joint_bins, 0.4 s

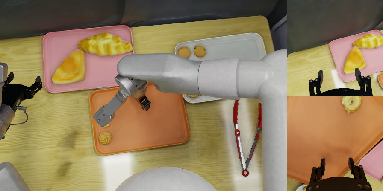R joints 81 13 -110 -82 10 34 62, 388 2 58, 1 -1 -100, 81 59 0, 52. L joints 2 9 -23 -116 22 52 -58, 461 312 183, 78 -24 -58, -28 -96 1, 71. Camera 113 25 1140, 25 -4 -97, -15 -99 0

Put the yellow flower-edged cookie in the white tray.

121 97 133 144 141 161 122 190 128 128 128 128 128 128 128 255
